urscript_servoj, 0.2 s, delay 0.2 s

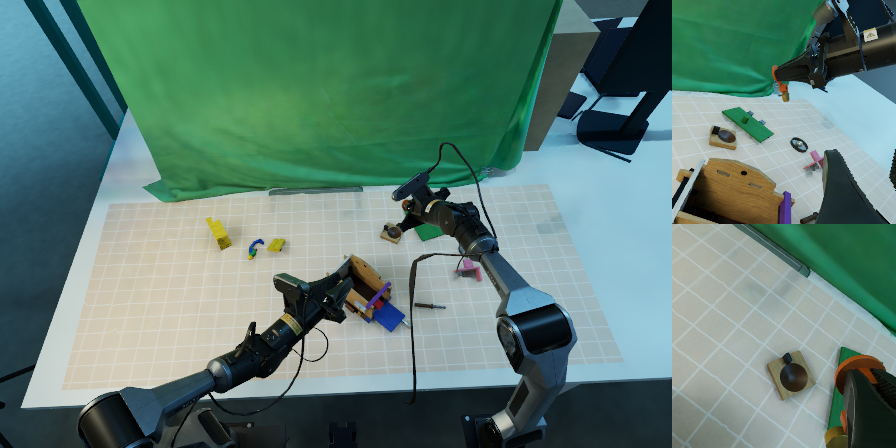R joints 15 104 -86 11 31 -33, 491 -146 202, 66 27 -71, 57 -79 23, 6. L joints -51 70 -29 -6 -32 -21, 267 30 253, 71 -69 -10, -58 -67 47, 31. Camera -112 33 1027, 56 0 -83, -2 -100 -2
servoj([0.2586, 1.8197, -1.4925, 0.1886, 0.5480, -0.5786]) # right
rq_move(241) # right
servoj([-0.8869, 1.2217, -0.5075, -0.0973, -0.5623, -0.3678]) # left
rq_move(176) # left

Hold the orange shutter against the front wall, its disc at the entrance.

servoj([0.3392, 1.6911, -1.3884, 0.2762, 0.5107, -0.3738]) # right
rq_move(255) # right
servoj([-0.9302, 1.3196, -0.5193, -0.0937, -0.7226, -0.4164]) # left
